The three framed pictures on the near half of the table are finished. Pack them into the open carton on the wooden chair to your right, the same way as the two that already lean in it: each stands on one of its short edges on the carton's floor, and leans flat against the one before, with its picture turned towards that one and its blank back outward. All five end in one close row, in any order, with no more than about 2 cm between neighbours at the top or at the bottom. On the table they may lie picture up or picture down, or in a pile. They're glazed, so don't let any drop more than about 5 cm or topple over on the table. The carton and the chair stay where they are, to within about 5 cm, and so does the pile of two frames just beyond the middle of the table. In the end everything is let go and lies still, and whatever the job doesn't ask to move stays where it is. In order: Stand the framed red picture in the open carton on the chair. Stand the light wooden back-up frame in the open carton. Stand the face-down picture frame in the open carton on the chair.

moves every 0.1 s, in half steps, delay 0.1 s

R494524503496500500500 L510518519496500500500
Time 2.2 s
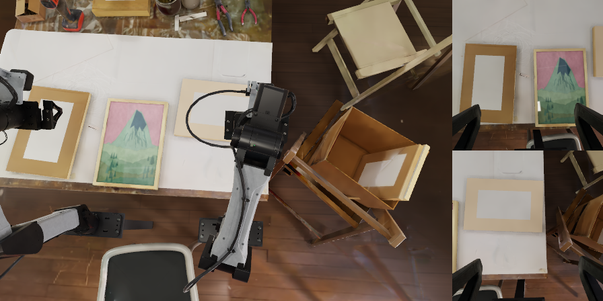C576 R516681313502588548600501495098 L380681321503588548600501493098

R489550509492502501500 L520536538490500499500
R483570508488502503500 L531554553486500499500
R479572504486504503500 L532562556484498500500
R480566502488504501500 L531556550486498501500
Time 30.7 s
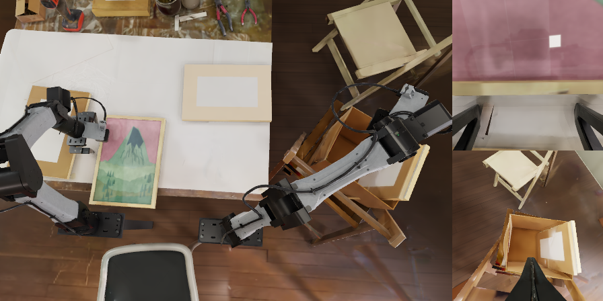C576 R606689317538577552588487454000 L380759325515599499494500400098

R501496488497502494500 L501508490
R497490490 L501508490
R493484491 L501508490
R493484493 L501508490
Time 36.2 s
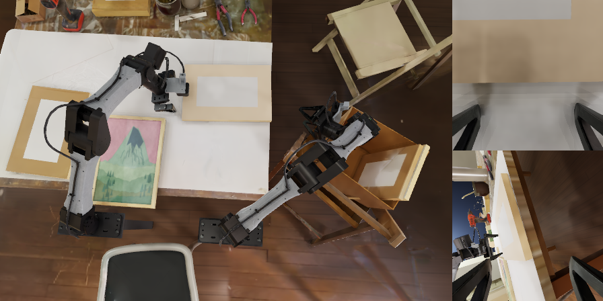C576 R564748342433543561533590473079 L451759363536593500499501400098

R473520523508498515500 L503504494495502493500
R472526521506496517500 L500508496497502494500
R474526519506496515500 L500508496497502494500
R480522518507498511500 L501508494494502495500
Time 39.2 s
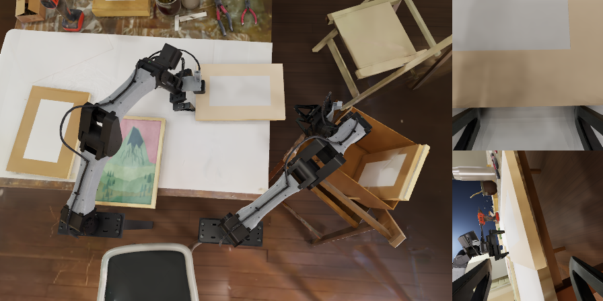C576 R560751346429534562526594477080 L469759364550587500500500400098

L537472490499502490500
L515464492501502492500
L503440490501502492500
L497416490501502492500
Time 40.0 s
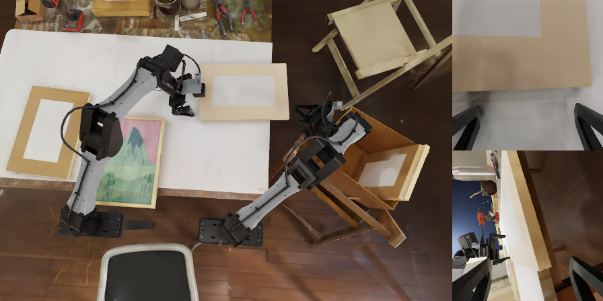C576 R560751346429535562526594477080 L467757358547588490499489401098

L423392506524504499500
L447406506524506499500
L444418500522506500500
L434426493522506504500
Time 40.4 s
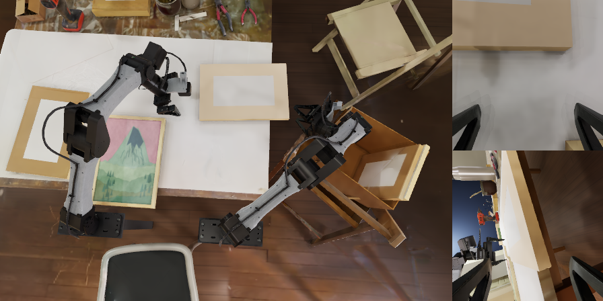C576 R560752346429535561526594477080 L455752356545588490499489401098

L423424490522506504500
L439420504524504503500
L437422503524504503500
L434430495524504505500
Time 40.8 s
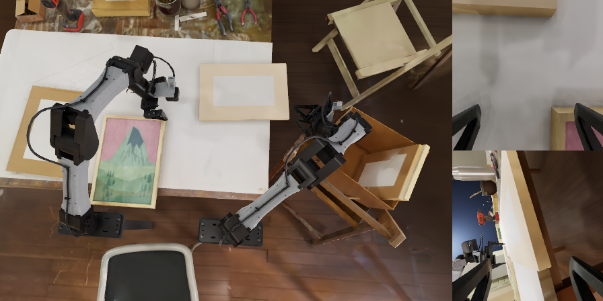C576 R560752346429535561526594477080 L444752352542590488498488401098

L423434488523506506500
L438432499524504505500
L438432501526506505500
L432436493523506506500
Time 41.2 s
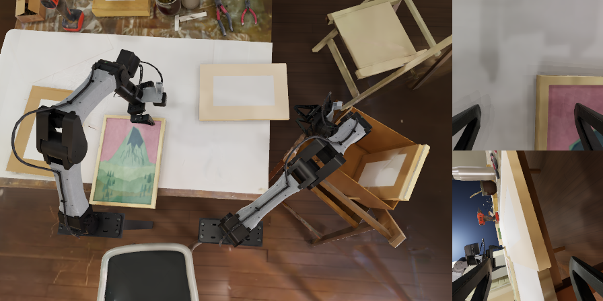C576 R560752346429535561526594477080 L433752347538592487497487401098

L421440488523506508500
L438440499524504505500
L438442497525504507500
L433446489523506508500
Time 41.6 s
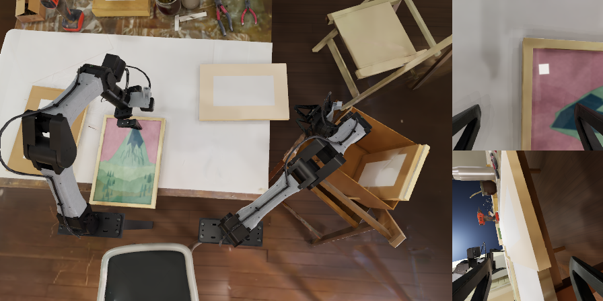C576 R560752346429535561526594477080 L423751343534593487497487401098

L419446485523506508500
L436446497525504507500
L436448495525506509500
L433452489523506510500
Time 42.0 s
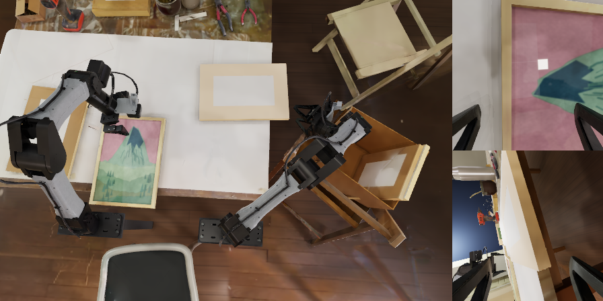C576 R560752346429535561526594477080 L412751338531594487497487401098

L423454484525506511500
L436454495525504511500
L434454495525506511500
L429458488523506512500
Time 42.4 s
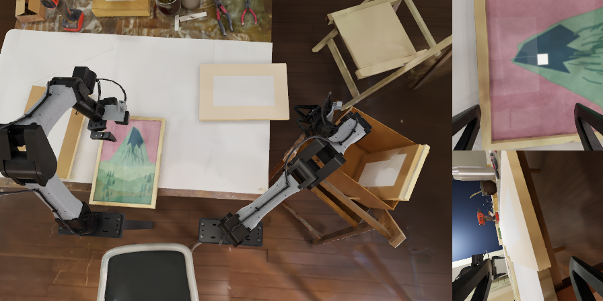C576 R560752346429535561526594477080 L402751332528595487496488401098

L418460481523506514500
L434458493523506512500
L435460491525506513500
L429464484525506515500
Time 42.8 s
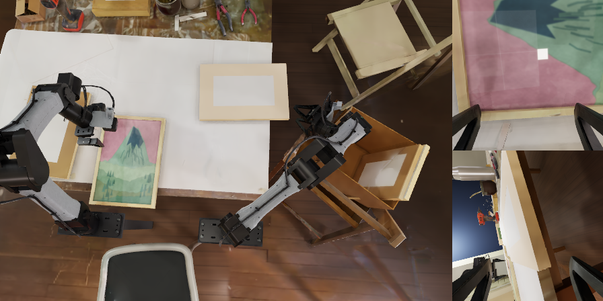C576 R560752346429535561526594477080 L392751327524596488496489401098

L418464477522504516500
L441486492523506514500
L463504506521506512500
L481514508517506510500
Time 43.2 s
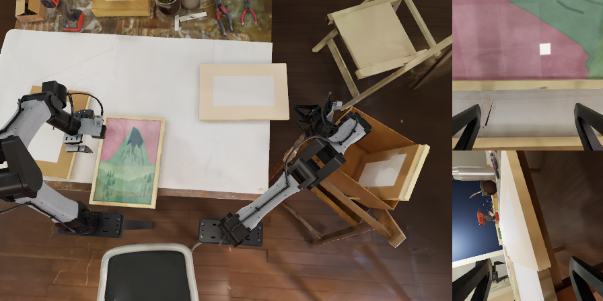C576 R560752346429535561526594477080 L382752323521598492496492400098

L487500511513504507500
L489502509511502507500
L489504513511502507500
L489506511511502507500
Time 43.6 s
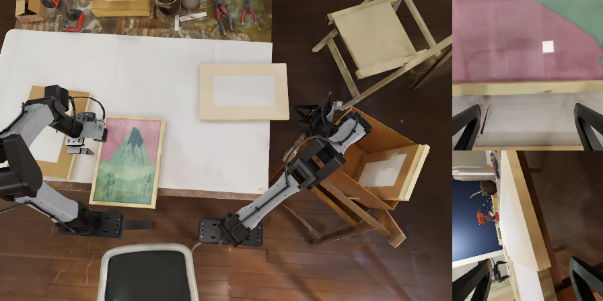C576 R560752346429535561526594477080 L382757322519598494494494400098

L489502511510502505500
L489496511512500505500
L491502509510500505500
L491506505508500505500
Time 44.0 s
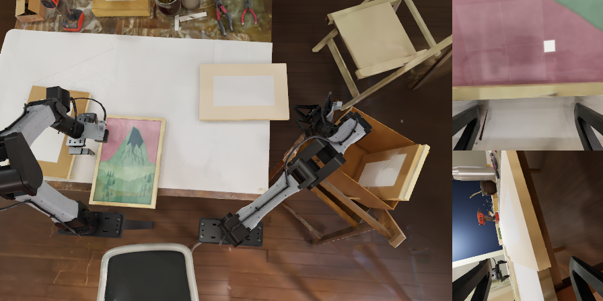C576 R560752346429535561526594477080 L381759323519598495493496400098

L492512501505500507500
L492512499503498506500
L490512495501498506500
L489512493501498506500
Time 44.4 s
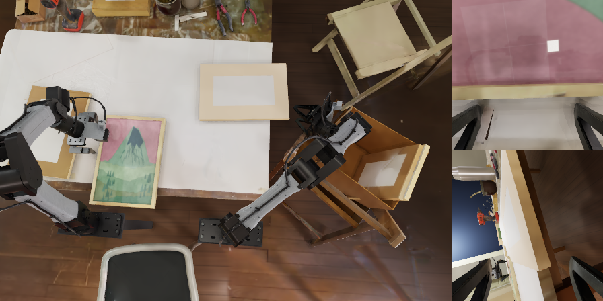C576 R560752346429535561526594477080 L381759325520598498493499400098

L491510493501498506500
L491510491499498506500
L491510491499498508500
L491510491499498508500
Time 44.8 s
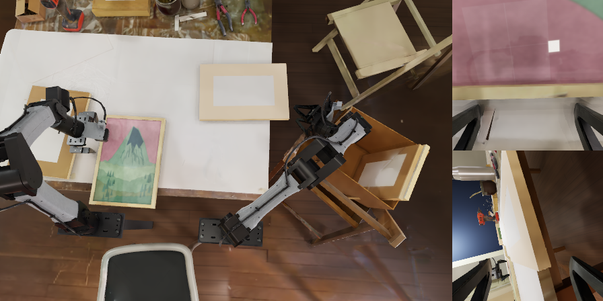C576 R560752346429535561526594477080 L381759325520598498493500400098

L491510491499498508500
L489510491499498506500
L489510491499498506500
L489510491499498508500
L491510491499498508500
L491510491499498508500
L489510491499498506500
R489500513502500498500 L489510491499498506500
R475500526504498496500 L491510491499498508500
R460498532 L491510491499498508500
R458488536 L489510491499498508500
R462486534 L489510491499498506500
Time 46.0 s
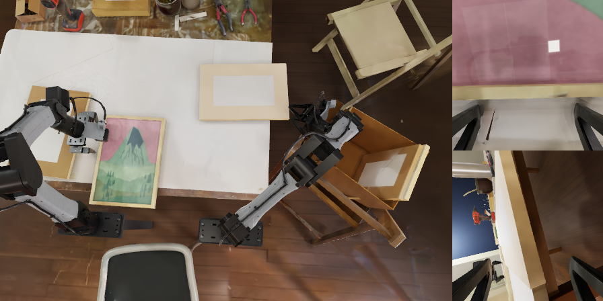C576 R556756349429536561529593479080 L381759325520598498493500400098

R465486530499504506500 L489510491499498506500
R465488528499504508500 L491510491499498508500
R465488526497502510500 L491510491499498508500
R467486527497502510500 L491510491499498508500
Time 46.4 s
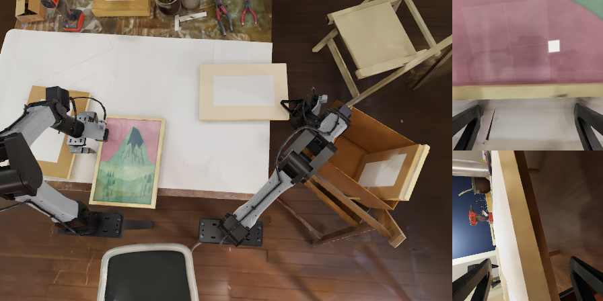C576 R550759354429537561531593479080 L381759325520598498493500400098

R471486527499502506500 L489510491499498508500
R480482516497502508486 L489510491499498506500
R489478509495502510486 L489510491499498506500
R498480504499502508477 L491510491499498508500
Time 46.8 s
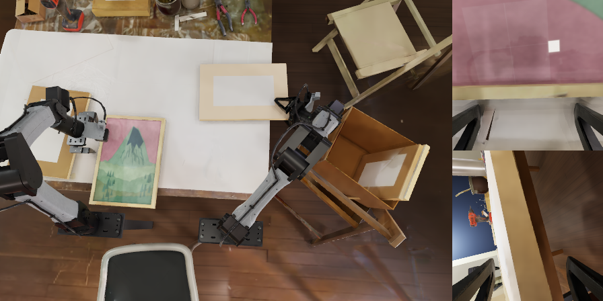C576 R545760357429537560529593477070 L381759325520598498493500400098

R502482504502502504483 L491510491499498508500
R500484502504502504460 L489510491499498508500
R500486502504502504460 L489510491499498506500
R500472498496500498463 L489510491499498506500
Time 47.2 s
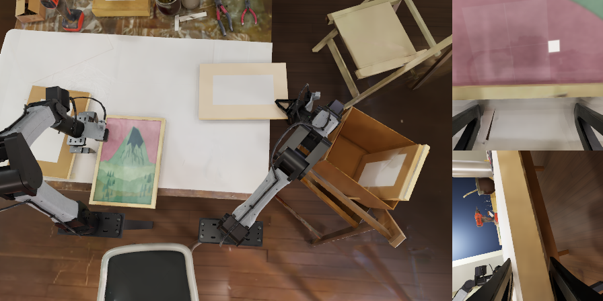C576 R545756358427528562522596482031 L381759325520598498493500400098

R503490488481500486476 L491510491499498508500
R505464490484498482476 L491510491499498508500
R509442493486498476477 L491510491499498508500
R512426497491498473479 L489510491499498508500
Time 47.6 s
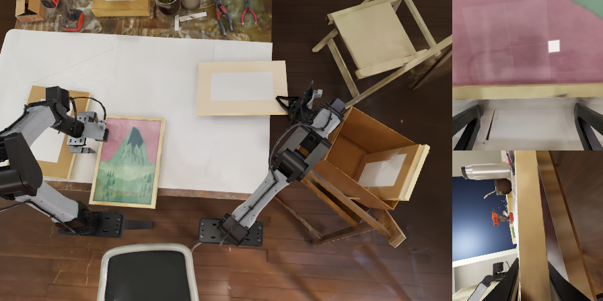C576 R543747358425522563513597481021 L381759325520598498493500400098

R518416500493496469481 L489510491499498506500
R526394499499500474481 L489510491499498506500
R534374498511504475481 L489510491499498508500
R547352493521510474490 L491510491499498508500
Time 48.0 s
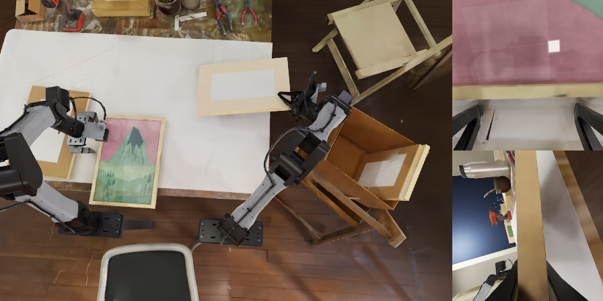C576 R543736357426532560519595474019 L381759325520598498493500400098

R556332488527514475490 L491510491499498508500
R551362489526512483490 L489510491499498508500
R560352484526516483490 L489510491499498506500
R558340480530516481490 L489510491499498506500
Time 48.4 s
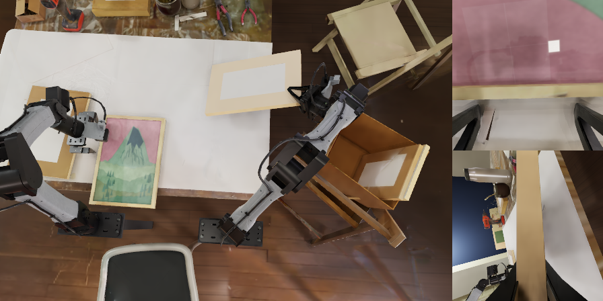C576 R550723354435541563533591475019 L381759325520598498493500400098

R542354486530512485490 L491510491499498508500
R544344483533512477490 L491510491499498508500
R547344477531512473490 L491510491499498508500
R553350469526514465490 L489510491499498508500
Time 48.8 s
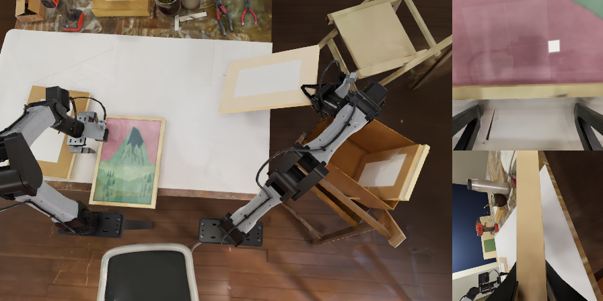C576 R558713351445548569545586475019 L381759325520598498493500400098

R560352466526516459490 L489510491499498506500
R558360464525514454490 L489510491499498506500
R554370463521512452490 L491510491499498508500
R550378463519510450490 L491510491499498508500
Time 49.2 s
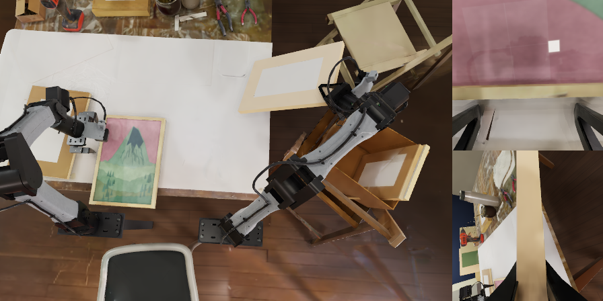C576 R569701346463557573560575471019 L381759325520598498493500400098

R550384463518510448490 L489510491499498508500
R550388461514510447490 L489510491499498508500
R552388461514508443490 L489510491499498506500
R553392459510508443490 L489510491499498506500
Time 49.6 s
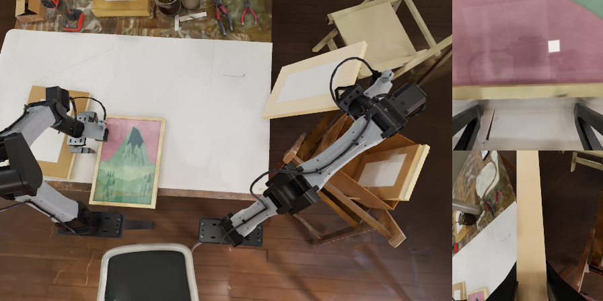C576 R578695340482566573573558465019 L381759325520598498493500400098

R551396455508508441490 L491510491499498508500
R551400453505506438490 L491510491499498508500
R554404447501506438490 L491510491499498508500
R554416441496504439490 L489510491499498508500
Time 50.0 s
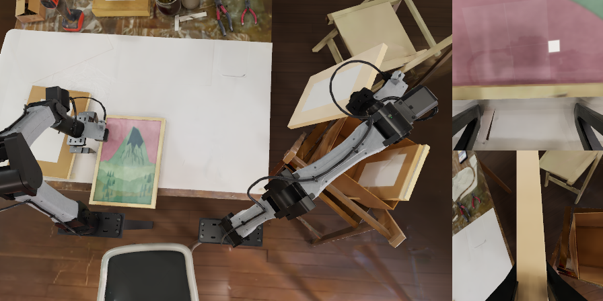C576 R587691334502572569583537458019 L381759325520598498493500400098

R559422438492504439490 L489510491499498508500
R559432436488504440490 L489510491499498506500
R555442437486502444490 L489510491499498506500
R542450448489500455490 L491510491499498508500
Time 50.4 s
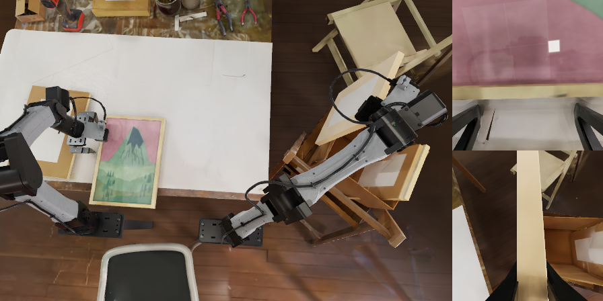C576 R596689326521576561588513454019 L381759325520598498493500400098

R535462457490500465490 L491510491499498508500
R530464465493500469490 L489510491499498508500
R527462471497500472490 L489510491499498508500
R525456472499500474490 L489510491499498508500
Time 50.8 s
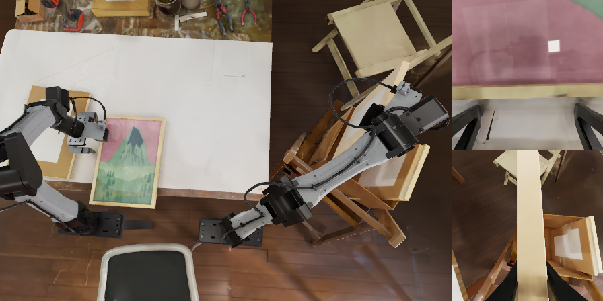C576 R602693321530579553588498453019 L381759325520598498493500400098

R521450472501500476490 L489510491499498506500
R521444476503500476490 L489510491499498506500
R518448478503500476490 L491510491499498508500
R518450478502500478490 L491510491499498508500
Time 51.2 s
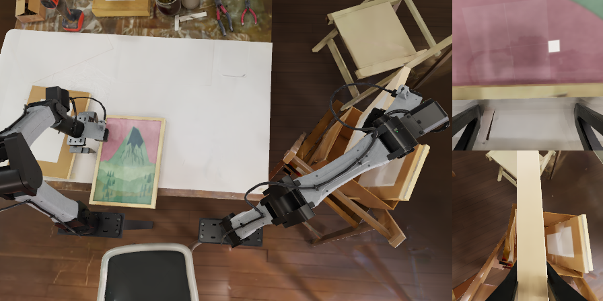C576 R604695319533580550588492454019 L381759325520598498493500400098

R518450478502500478490 L491510491499498508500
R516444480502502478490 L489510491499498508500
R514444483504502480490 L489510491499498508500
R510442485506502483490 L489510491499498506500
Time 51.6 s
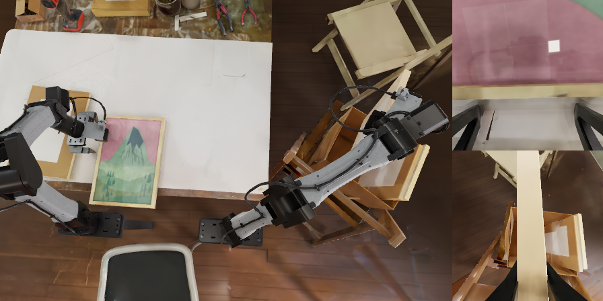C576 R606696317535581547588489454019 L381759325520598498493500400098

R507440487508500483490 L489510491499498506500
R507440489508500483490 L491510491499498508500
R507440489508500483490 L491510491499498508500
R507444491508500485490 L489510491499498508500
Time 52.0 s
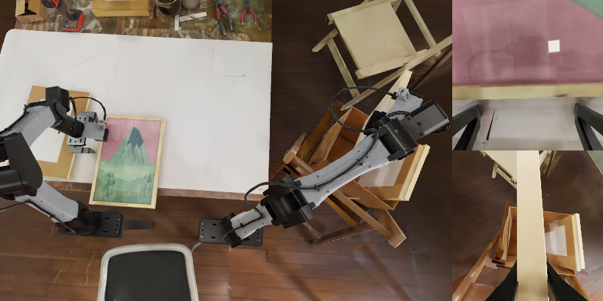C576 R606695317536580547588487454019 L381759325520598498493500400098

R505454492507500489490 L489510491499498508500
R504472498505500492490 L489510491499498508500
R504484502 L489510491499498506500
R502490504 L489510491499498506500
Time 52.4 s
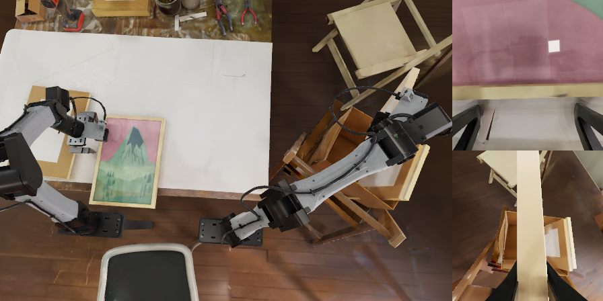C576 R607690315540577549587484454019 L381759325520598498493500400098

R500492504 L491510491499498508500
R500492504 L491510491499498508500
R500494504 L491510491499498508500
R500496504 L489510491499498508500
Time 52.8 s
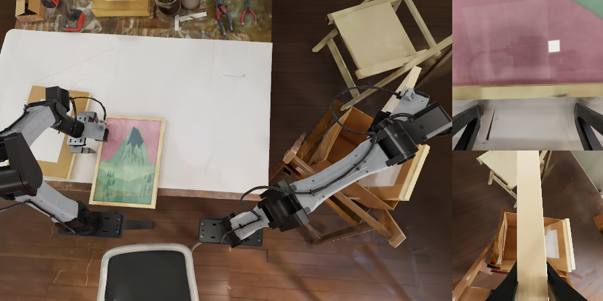C576 R607689315541577549587483453019 L381759325520598498493500400098

L489510491499498508500
L489510491499498506500
R498504502 L489510491499498506500
R498504502 L491510491499498508500
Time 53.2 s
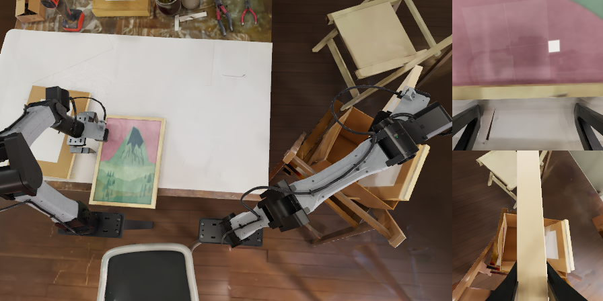C576 R607689316542576550587483453019 L381759325520598498493500400098

R498504502 L491510491499498508500
R498504502 L491510491499498508500
R498504502 L489510491499498508500
L489510491499498508500
L489510491499498506500
R500518498 L494488499503498508500
R502530498 L501466506509498509500
R498546496 L514468503507498509500
R493556493495498508490 L528472501507498509500
R495560491495498508490 L540476504505502507500
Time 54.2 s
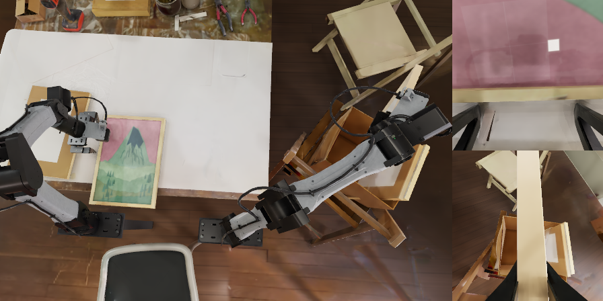C576 R608691316543575551587482453019 L383759325519598498493499400098

R497556492497498506490 L545482511506506505500
R497552490 L561482512506512501500
R495550487 L577484514506514497500
R497550486 L591484514507516495500
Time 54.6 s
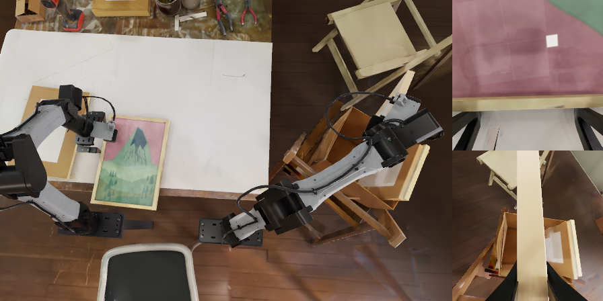C576 R608699317541575551587483454019 L388759325514599496488498401098

R499552486498498504490 L599484514507516495500
R500500500500500500490 L500500500500500500500
R500500500 L500500500500500500500
L476500497
